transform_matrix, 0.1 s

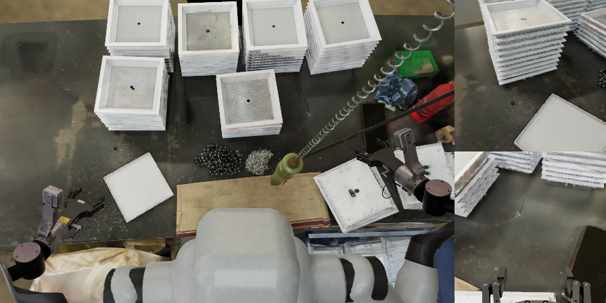R 362 -428 162, 74 33 -59, 39 -92 -2, 71. L 252 433 149, 73 -30 -61, -38 -93 1, 71. Camera 45 30 1207, 30 -2 -96, -4 -100 0
right matrix: 0.547 0.388 0.742 0.362 0.210 -0.922 0.327 -0.428 0.810 -0.023 -0.586 0.162; gripper: 0.071
left matrix: 0.563 -0.379 0.734 0.252 -0.226 -0.925 -0.305 0.433 0.795 0.006 -0.607 0.149; gripper: 0.071

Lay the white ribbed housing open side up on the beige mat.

left matrix: 0.556 -0.387 0.736 0.258 -0.211 -0.922 -0.325 0.426 0.804 0.025 -0.594 0.146
